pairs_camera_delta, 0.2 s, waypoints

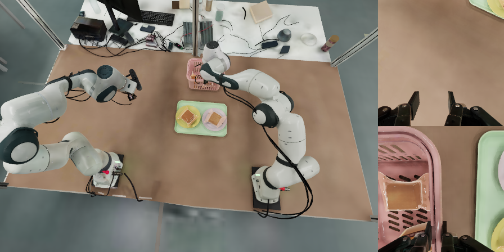R 115 -321 1318, -3 35 94, -7 93 -35, 18. L -357 -209 1165, 6 10 99, 44 89 -12, 46. Camera 1266, 1 -35 -94

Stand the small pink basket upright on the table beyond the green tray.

R: position x=+1 y=+0 z=+4 rotation rx=+0.1 ry=+1.6 rz=+0.2 grip=-18 | L: position x=+0 y=+0 z=+0 rotation rx=-0.1 ry=+0.1 rz=+0.0 grip=-1
